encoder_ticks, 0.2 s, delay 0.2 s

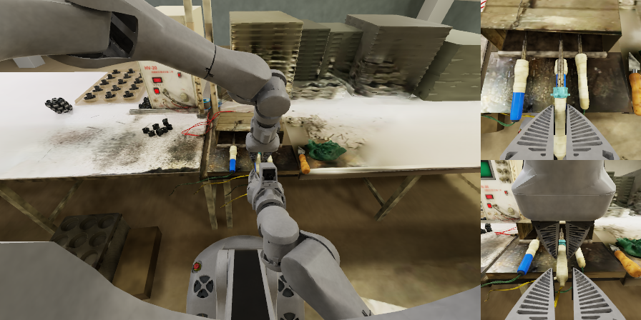R joints -107 -10 -34 -130 9 -35 -39, 254 -48 55, 92 1 -39, 1 -100 1, 33. L joints -17 9 121 -89 -167 3 58, 321 -47 58, 37 1 -93, 1 -100 -1, 20. Camera -225 23 544, 75 0 -67, -1 -100 0
831,1937,1665,570,2152,1651,1607,33,1850,2154,3428,1040,152,2087,2705,20

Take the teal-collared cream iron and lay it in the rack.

854,1946,1673,595,2159,1659,1617,0,1850,2154,3428,1041,152,2087,2705,0
